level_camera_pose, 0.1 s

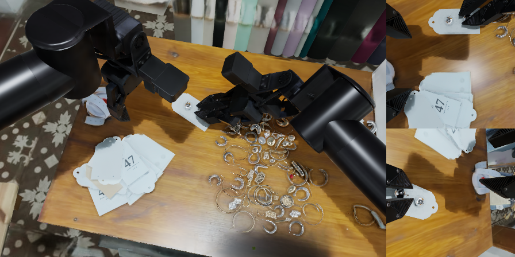R 22 751 383, -69 70 20, 28 1 96, 14. L -120 683 366, 0 100 0, -60 0 -80, 78. Camera 786, 0 91 41, 100 0 0
R506688346431570520528501596014 L470671342500600500440500420078

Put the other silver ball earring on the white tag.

R505690346431570520528500596000 L470671342500600500440500420079
